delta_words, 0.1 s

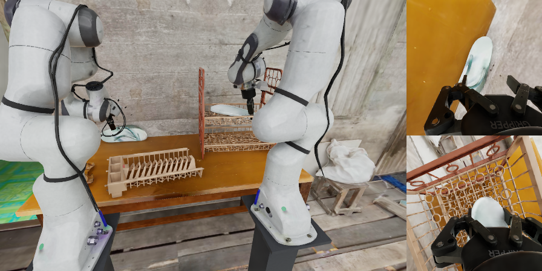R 286 319 1018, 28 96 3, -25 10 -96, 71. L -552 378 1048, -21 75 63, -47 -64 61, 88. Camera 535, 0 40 92, 100 0 0

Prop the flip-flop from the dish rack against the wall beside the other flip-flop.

R left 4 up 64 away 8 tipaway 0 close 40 L right 1 down 1 tipaway 0
